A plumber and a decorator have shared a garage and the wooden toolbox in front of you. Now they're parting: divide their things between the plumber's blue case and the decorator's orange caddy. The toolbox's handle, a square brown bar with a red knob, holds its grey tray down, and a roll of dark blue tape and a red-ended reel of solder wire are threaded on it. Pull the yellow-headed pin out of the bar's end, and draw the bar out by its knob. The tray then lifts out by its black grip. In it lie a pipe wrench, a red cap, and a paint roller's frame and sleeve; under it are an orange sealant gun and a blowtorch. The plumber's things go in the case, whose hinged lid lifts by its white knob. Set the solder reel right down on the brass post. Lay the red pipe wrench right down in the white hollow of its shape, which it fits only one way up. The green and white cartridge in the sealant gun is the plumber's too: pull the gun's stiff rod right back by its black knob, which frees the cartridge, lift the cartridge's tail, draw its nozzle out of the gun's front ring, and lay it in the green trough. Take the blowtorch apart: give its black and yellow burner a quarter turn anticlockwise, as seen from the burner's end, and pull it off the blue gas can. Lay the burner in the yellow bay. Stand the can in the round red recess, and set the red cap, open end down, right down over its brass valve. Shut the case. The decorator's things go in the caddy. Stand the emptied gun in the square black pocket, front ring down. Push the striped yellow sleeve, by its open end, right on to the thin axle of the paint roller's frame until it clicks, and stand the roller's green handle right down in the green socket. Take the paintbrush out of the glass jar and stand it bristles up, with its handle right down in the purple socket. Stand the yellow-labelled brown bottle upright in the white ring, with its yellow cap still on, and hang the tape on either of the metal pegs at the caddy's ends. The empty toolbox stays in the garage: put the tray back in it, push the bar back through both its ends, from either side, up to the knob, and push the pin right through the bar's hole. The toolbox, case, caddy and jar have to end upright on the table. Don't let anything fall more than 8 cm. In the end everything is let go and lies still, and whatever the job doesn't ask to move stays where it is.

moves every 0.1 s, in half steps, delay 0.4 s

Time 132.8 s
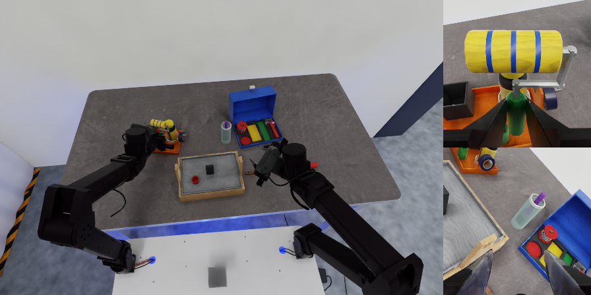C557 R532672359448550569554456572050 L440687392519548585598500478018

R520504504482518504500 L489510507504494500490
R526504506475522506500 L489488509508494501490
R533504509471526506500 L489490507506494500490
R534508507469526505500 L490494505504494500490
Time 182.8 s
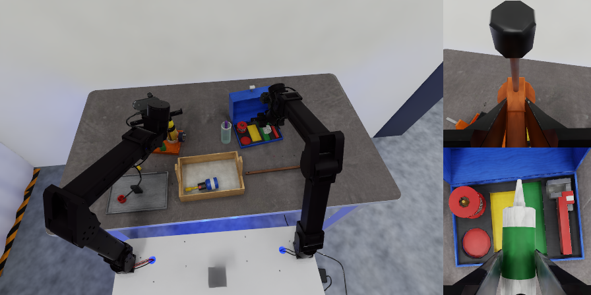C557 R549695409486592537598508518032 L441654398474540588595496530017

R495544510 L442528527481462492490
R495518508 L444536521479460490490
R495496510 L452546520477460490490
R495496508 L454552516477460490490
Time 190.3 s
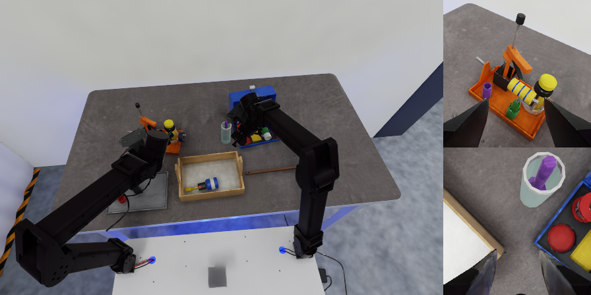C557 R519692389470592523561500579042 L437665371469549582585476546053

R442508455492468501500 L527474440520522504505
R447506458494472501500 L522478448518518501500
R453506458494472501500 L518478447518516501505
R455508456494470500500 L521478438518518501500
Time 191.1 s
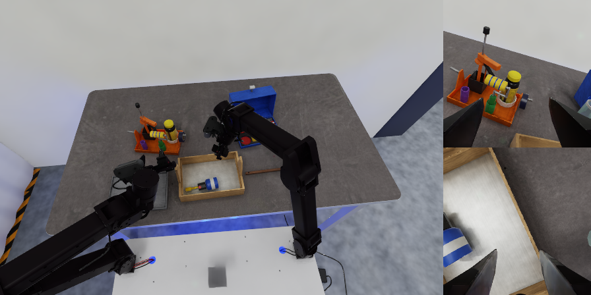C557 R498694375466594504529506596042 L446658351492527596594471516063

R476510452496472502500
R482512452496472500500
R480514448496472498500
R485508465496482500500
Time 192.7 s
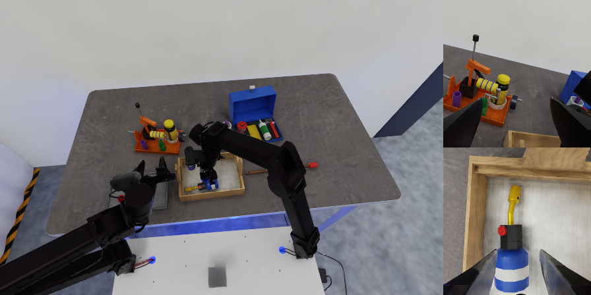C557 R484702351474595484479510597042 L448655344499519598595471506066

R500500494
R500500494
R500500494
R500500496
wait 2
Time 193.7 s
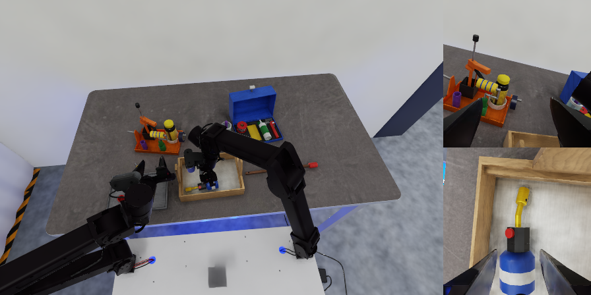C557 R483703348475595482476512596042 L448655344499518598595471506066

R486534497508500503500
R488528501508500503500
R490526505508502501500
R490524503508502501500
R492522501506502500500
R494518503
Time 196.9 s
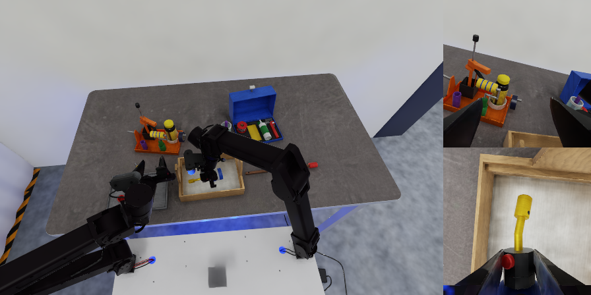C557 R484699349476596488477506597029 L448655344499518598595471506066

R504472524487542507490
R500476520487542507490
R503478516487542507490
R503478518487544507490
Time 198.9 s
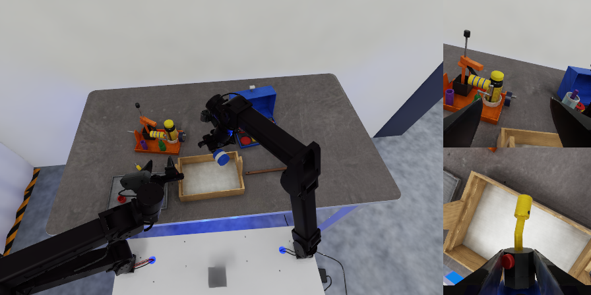C557 R494680369467594504581526553029 L455657345500519598596473506066

R507482517496528504490 L571512516
R506482519496528504490 L571512516
R506480519494528503490 L569514516
R506480519494528503490 L569514518
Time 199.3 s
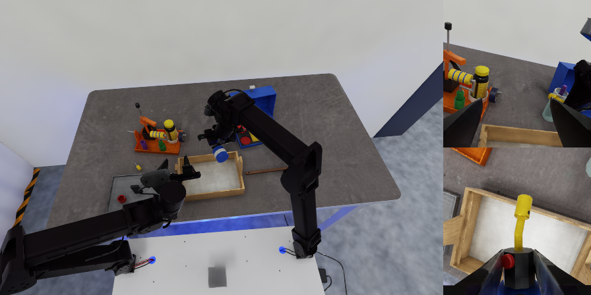C557 R495678371467594507588528538029 L467659348500519598596473506066

R507482517496528504490 L563516515500498496500
R505486510498518504490 L541512511
R503486510498514504490 L533510511
R503486510498514504490 L531508511
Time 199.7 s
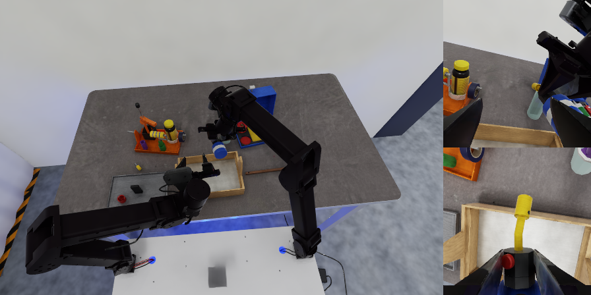C557 R496676375468594510593530521029 L481662351500519598596472506066

R503486510498514504490 L531512511
R503488508498512504490 L525510508
R503488506500508504490 L521508508
R501488506500506502490 L518508505
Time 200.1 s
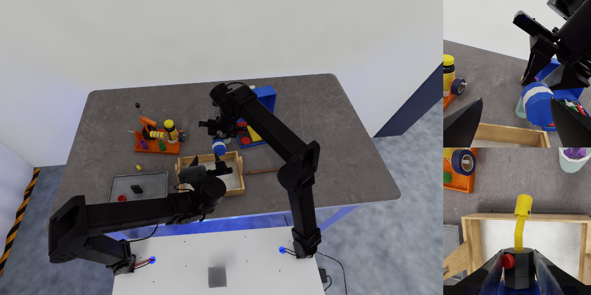C557 R497675377469594511595530508029 L490664353499519598595471506066

R501488506500506502490 L514508505
R502490504500506502490 L514508505
R504490504500506502490 L514508505
R502488504502504504490 L514508505
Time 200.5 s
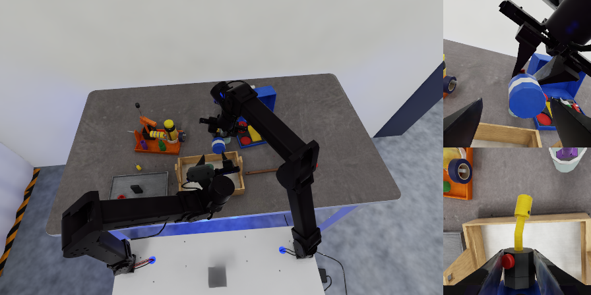C557 R498675378469594512595531501029 L495665355500519598595470506066

R502488504 L508508503
R500490502 L502506500
R500490502 L500506500
R498490500 L500506500
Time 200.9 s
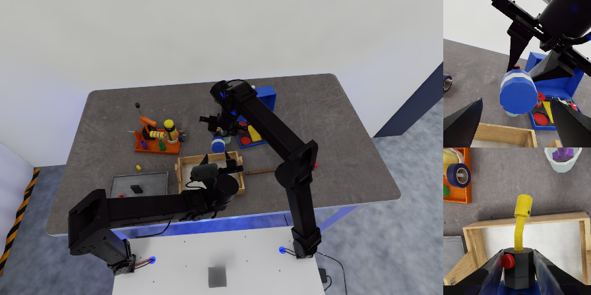C557 R498674379470595512595530497029 L497665356499519598595470506066

R500490500 L500506500
R498490500 L500506500
R500494500 L500504500
hold
hold
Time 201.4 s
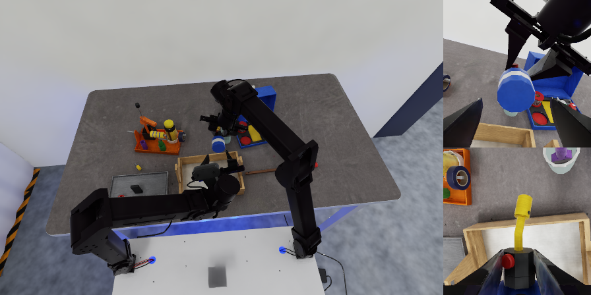C557 R498674380470595513595531497029 L498665356499518598595470506066

hold
hold
hold
L500506520
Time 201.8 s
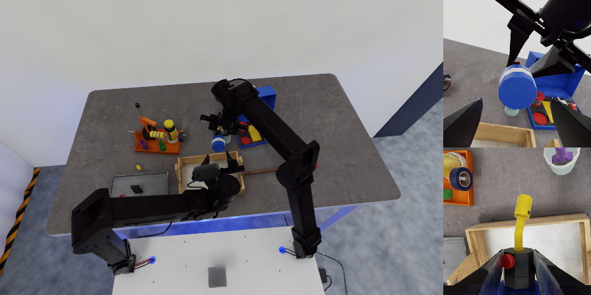C557 R498673380469594513595532497029 L498666356499519598595470506066

L501508536502498502500
L501506536
L504502530
L506500527502500498500
L506502525
L504502520
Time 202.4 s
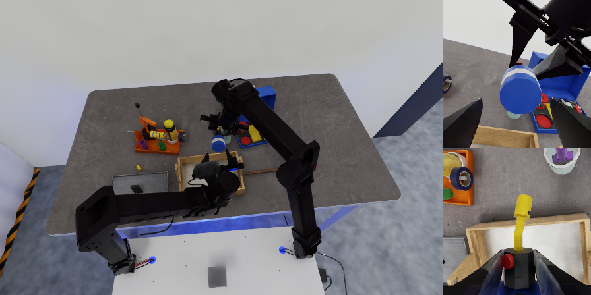C557 R498673380469594513595532497029 L497668360497518598595471508066

L503500518
L503500512
L503500512
L505502514
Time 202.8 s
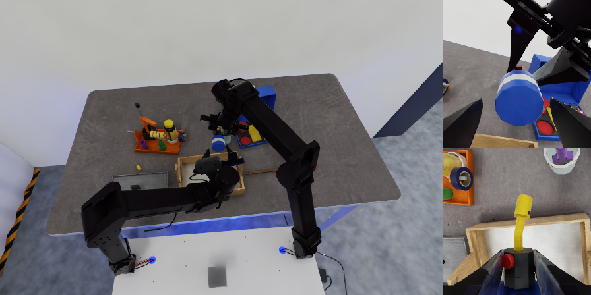C557 R498673380469594513595532497029 L498668364496517598595471509066

L505502516
L503500510500502500460
L503498506500502500460
L504498502500502500460
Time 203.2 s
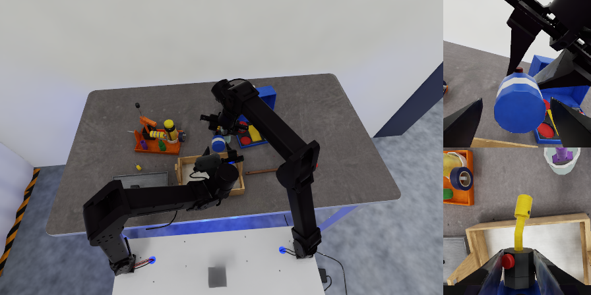C557 R498673380469594513595532497029 L497669367496517598595471509066

L502500502500502502460
L502500502500502502460
L502500502500502500460
hold
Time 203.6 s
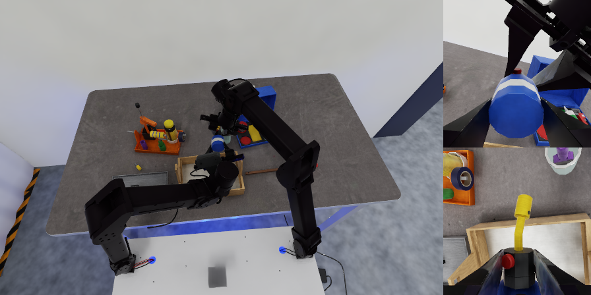C557 R498673380469594513595532497029 L498669368496517598595470509046

hold
hold
hold
L500498500501494466490
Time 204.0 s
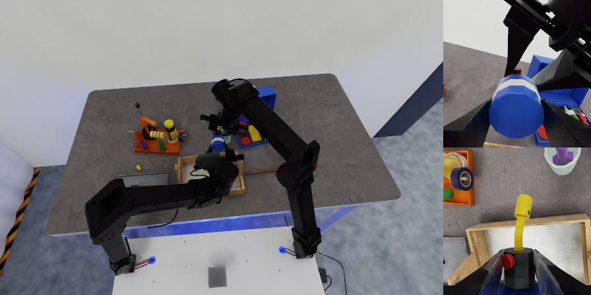C557 R498673380469594514595532497029 L498669368497517598595471508046

L500498500502488430490
L500500500503484410490
L500500500504484404490
L498498500504484402490
L498498500504484400490
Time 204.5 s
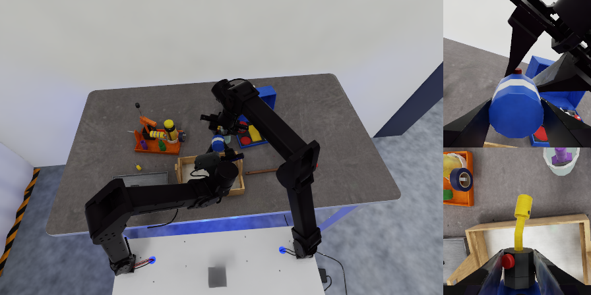C557 R498673380469594514595532497029 L498669368497517598591460510046

L498498500504484400490
L498498500502484400490
L498498496503486420490
L499498492501490442490
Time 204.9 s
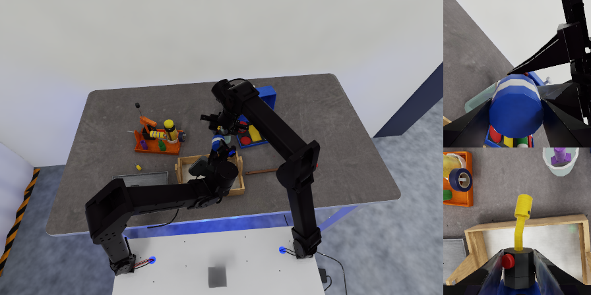C557 R498673380469594514595531497029 L498669368497517599554417515046

L499496488502492456490
L499496486501492460490
L499496486501492460490
R500498506 L499496488501494460490
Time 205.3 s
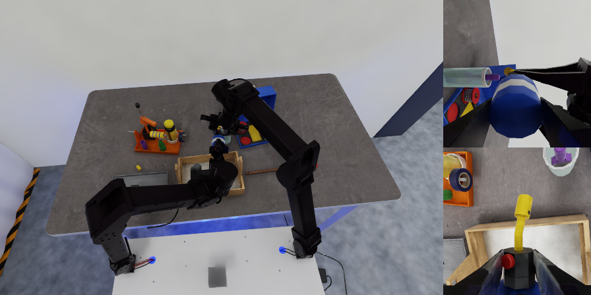C557 R498673380469594514595531497029 L498670368497516599506401516046

R501498508 L501496488501494460490
R503498508 L503496490501494460490
R503500508 L503498488501498482490
R503500510 L503496486500502504490
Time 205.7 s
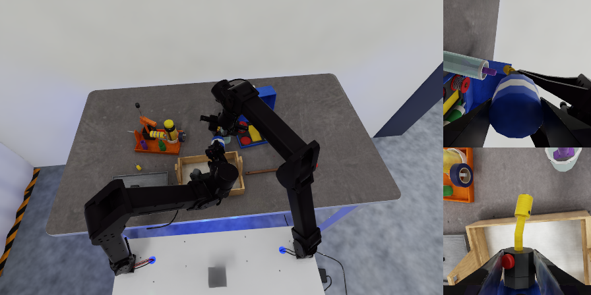C557 R498673379469594512595532497029 L497670367497516599480403515046

R503500510 L503496482499502514490
R503500510 L504496478499504518490
R505502512 L504496470499504516490
R505502514504504496490 L505494468501504512490
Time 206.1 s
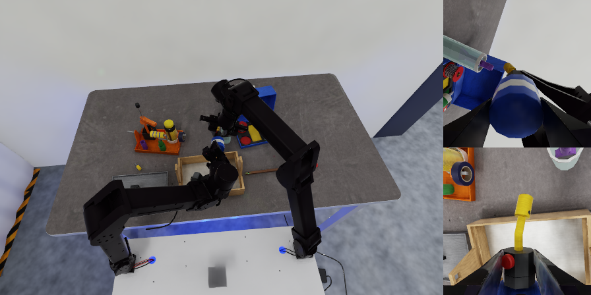C557 R498673378468594511595533497029 L497669366496516599460409513046

R505500516506504497490 L506494470501502508490
R506500523508504497490 L508494471
R508502527510504497490 L509494469
R507500531512504497490 L507494466
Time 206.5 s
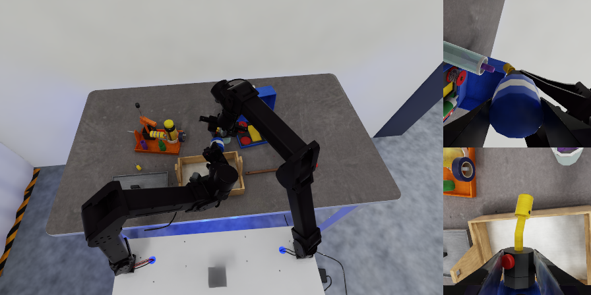C557 R497673377467594509594533497029 L497669365496516599467407514046

R509500535514506497490 L509494465
R511500539514506497490 L511492467
R510502543516508495490 L510492471
R512500545518508496490 L510494475
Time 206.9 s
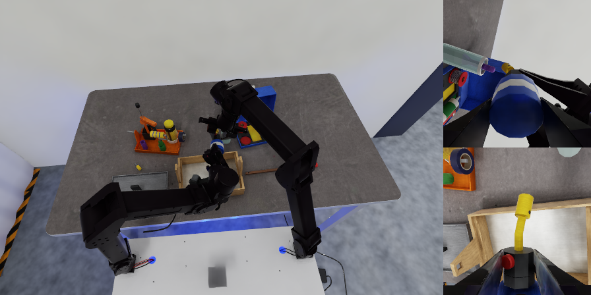C557 R497673374467594506594533497029 L497669363496516599469406514046

R512500547518508496490 L510494477
R512500547518508496490 L512494479
R503502506 L503498492
R494506479492496499490 L494498501
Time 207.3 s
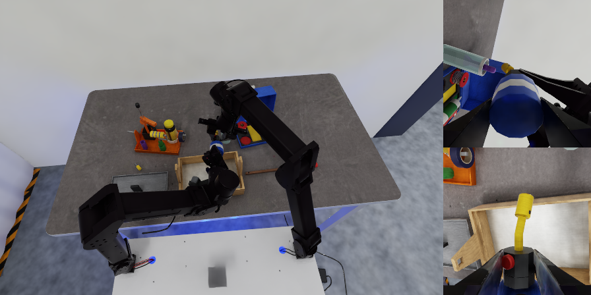C557 R496673373467594504594533497029 L496669361495516599469406514046

R494506479492496501490 L494498501
R499504488494498500490 L496498502
R500502494
hold
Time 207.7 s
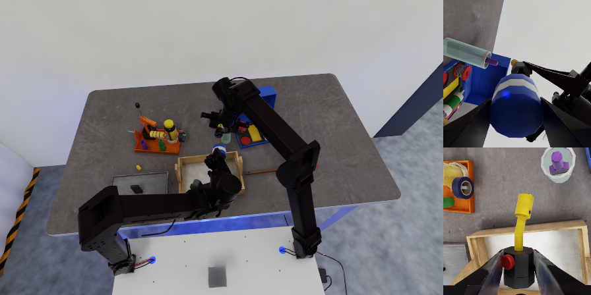C557 R498672381469594516595532496029 L499668358498516599470406515046

hold
hold
hold
R527506510504496498490 L500494500507508509490
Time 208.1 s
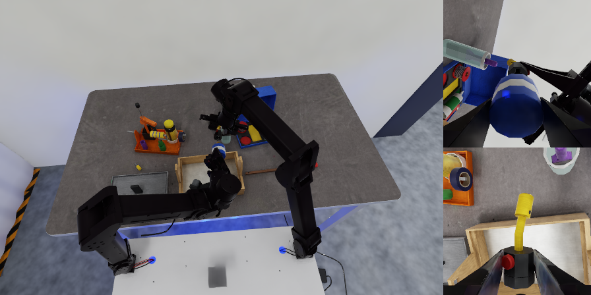C557 R498673380469594513595531496029 L498668358497516599470406514046

R554514523506492497490 L502488502517514515490
R554510525506492497490 L506488502515516515490
R552510524508490495490 L510484503515516513490
R554518523509488493490 L510490503515518517490
R566524526509488491490 L510488503517518517490
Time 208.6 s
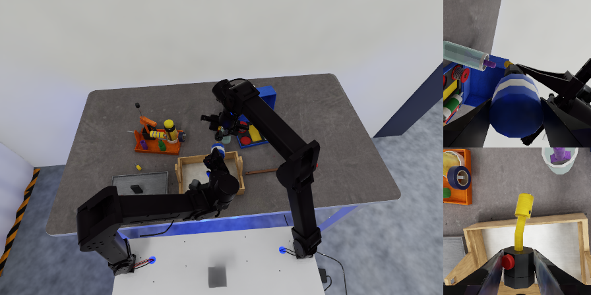C557 R499674380469594513595531497029 L497668358497515599471405513046

R568530532509488487490 L510488501519520518490
R564536531509486485490 L510488501519520518490
R560538531509486485490 L512488501519520518490
R557540537509486485490 L512488499518520520490
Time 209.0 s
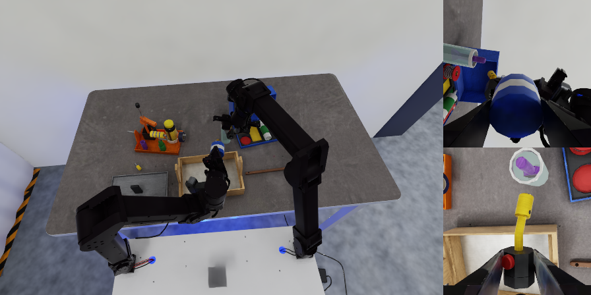C557 R511678384472595514596527504029 L497666359506504600482402505046

R555540545509488485490 L512488499518522520490
R550544548507488483490 L512488499518522520490
R550542552507490485490 L512486497519522518490
R547534558507490485490 L512486497521520518490
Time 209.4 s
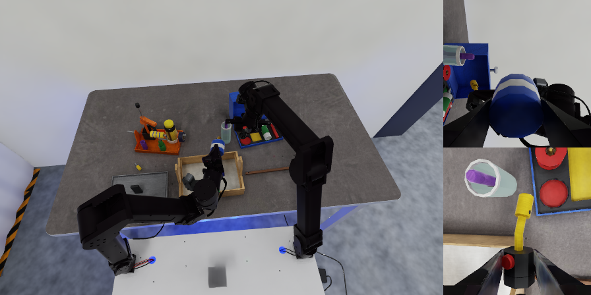C557 R523684390479596516597519512029 L497664360515495599492400496046

R545526562509492487490 L512486497521520518490
R541532560507492489490 L512486497522522520490
R539538557507494491490 L512486495522524520490
R532532549507496493490 L512486495519522518490
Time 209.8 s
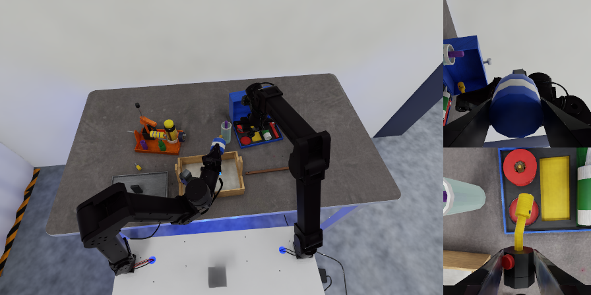C557 R532693399487597519598509519029 L498662360526488596502401487046

R518536528504498494490 L513486493519522518490
R505538512 L513486493521522518490
R501542506 L511486493519520516490
R502530504 L511488491515514509490
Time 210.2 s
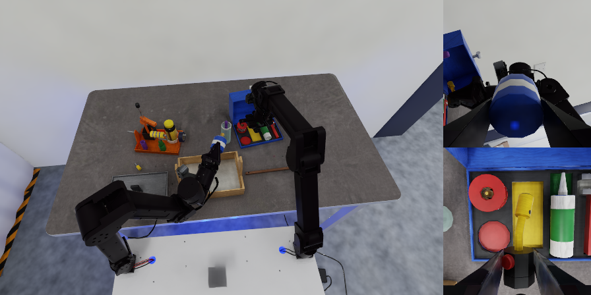C557 R540699409493597522597502524029 L498660361537481591511404475046

R502512504 L511486491519518514490
R502504502 L511484493524524520490
L511484493528528524490
L513480489528530524490
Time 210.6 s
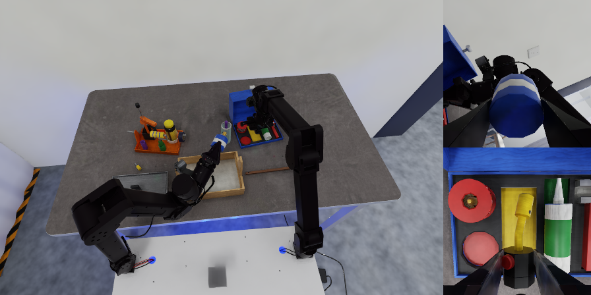C557 R541706411494597523597500524029 L499659361547478585518408466046

L513480489530530525490
L513482489530530527490
L513484489530530527490
L511482489530530527490
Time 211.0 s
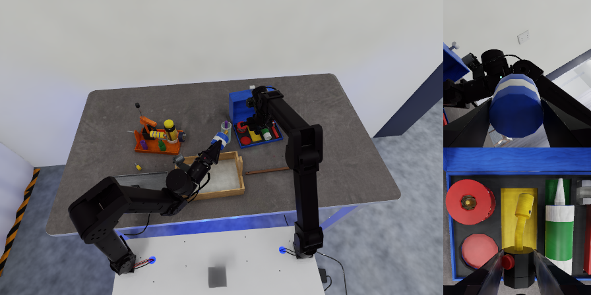C557 R541707412494597523597500524029 L500657362557475578523414455046

L511484489530528525490
L511484489530528525490
L509490487519520518490
L507494487509512509490
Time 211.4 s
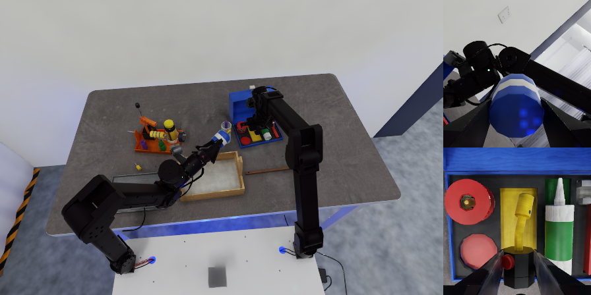C557 R541707412494597523597500524029 L501654362574474561527427437046

L505496490506506502490
L505496492504504500490
L505494492504504498490
L505494492504504498490
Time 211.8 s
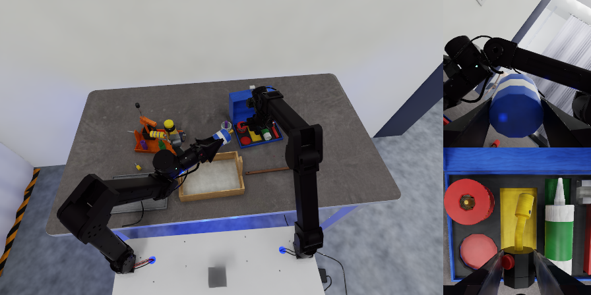C557 R541707412494597523597500524029 L502652362584477548527439425046

L502494494
L502496496
hold
hold
hold
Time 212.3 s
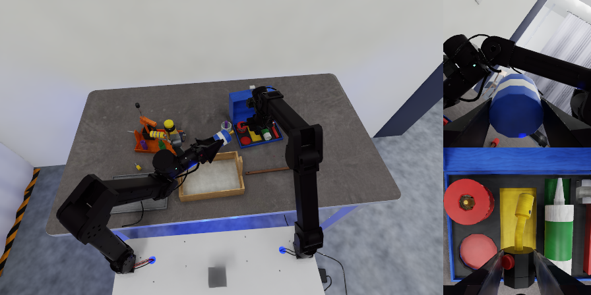C557 R541707412494597523597500524029 L502652361585477547526440424046

R500514500
R500528500
R500530502
R500522504
R500520502
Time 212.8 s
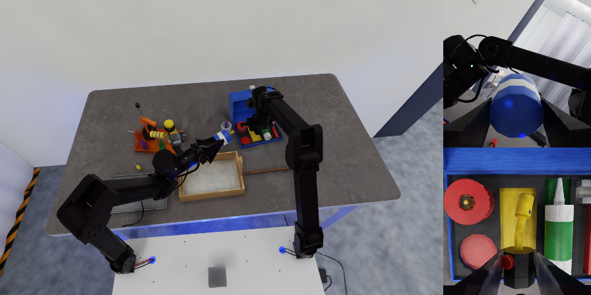C557 R541707412494597523597500524029 L502652361585476546525441424046

R498520502
R498520502
R500520500
R500520500
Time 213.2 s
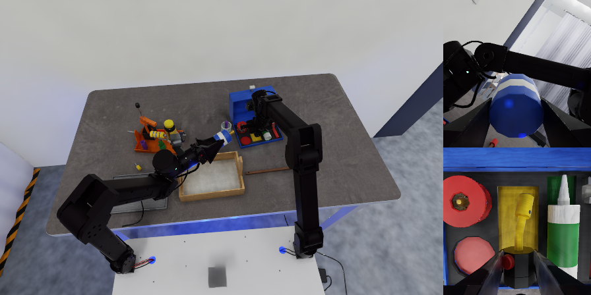C557 R541711412494597524597500524029 L502652361585476546525441423046

R498520500
R500514500
R500508500
R500506498
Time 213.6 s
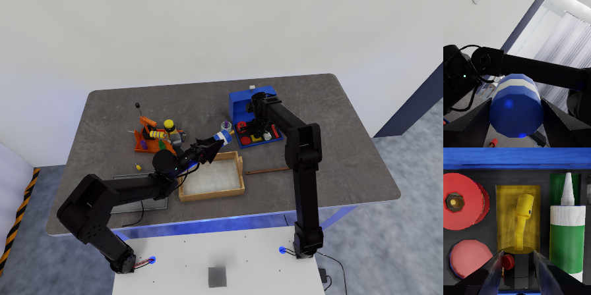C557 R541714412494597524597500524029 L502652361585476546525441423046

R500506498
R500506498
R500506498
R500506498
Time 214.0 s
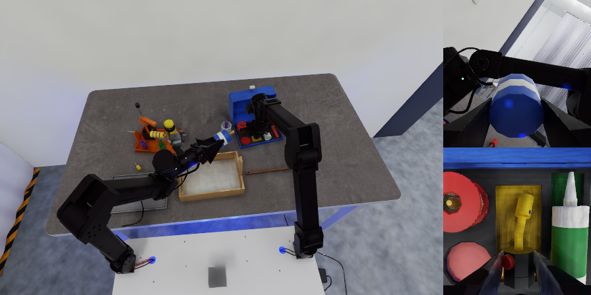C557 R541716412494597524597500524029 L502652361585476546525441423046

R500506498
R500506498
R500504498
R500504498
R500504498
R500504498
R500504498
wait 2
R500502498498500500514
R500502498498500500510
R500500500500500500508
R498486506
R498486506
R498488506
R500462498
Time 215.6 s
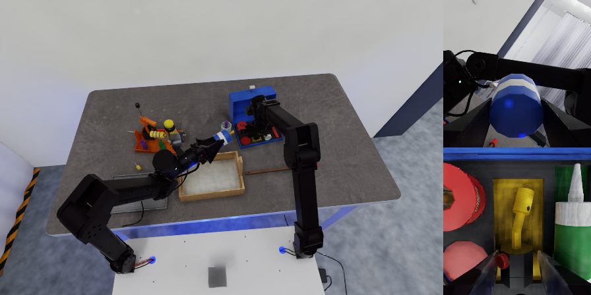C557 R541718411495598522597500524039 L502652361585476546525441423046

R501434490
R499410482500500504500
R496404474498502506500
R484420456488506519500
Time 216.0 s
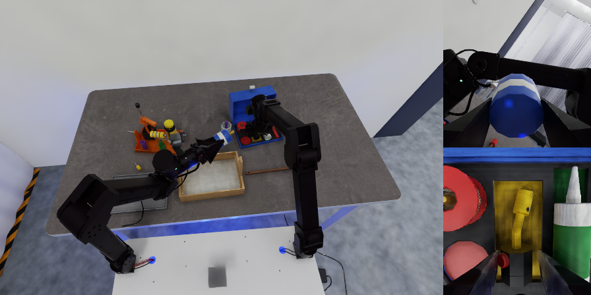C557 R541717411495597522597500524039 L502652361585476546525441423046

R470434445482512529500
R464440445479516536506
R464438449481516537506
R464430455481518539506
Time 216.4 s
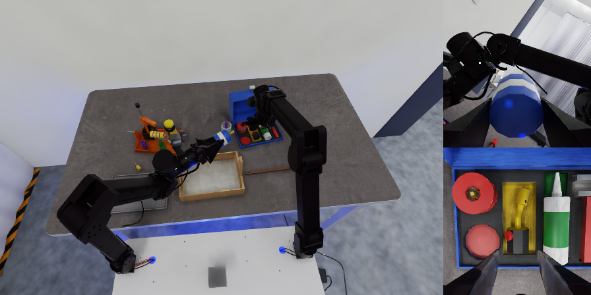C557 R541701408492597523597502524039 L502652361585476546525441423046

R463426459481518539500
R465426459481518539505
R465424459481516537500
R465422461479516536505
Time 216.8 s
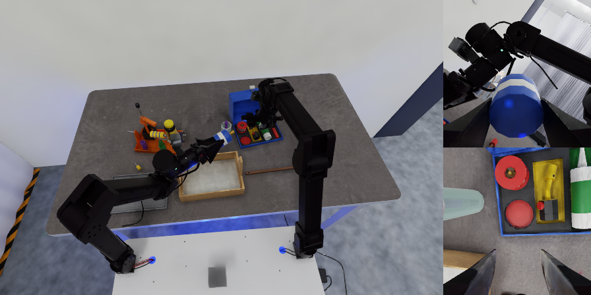C557 R535689399473595514596525514044 L502652361585476546525441423046

R465424459479516536500
R466424455477516538505
R466424455479514538500
R466426449477512538505
